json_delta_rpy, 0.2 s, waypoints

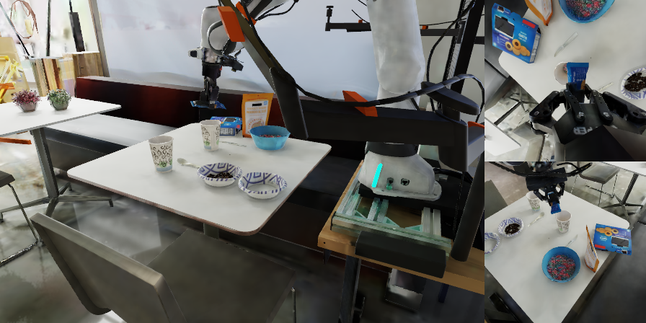R 653 -32 200, 17 -10 -98, -73 66 -19, 40. Camera -62 979 464, 46 -81 -38, -87 -49 0

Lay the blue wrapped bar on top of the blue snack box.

{"arm": {"position": {"x": 36.1, "y": -30.1, "z": 1.1}, "rotation": {"roll": -1.0, "pitch": 0.6, "yaw": 4.1}, "grip": 0.00}}
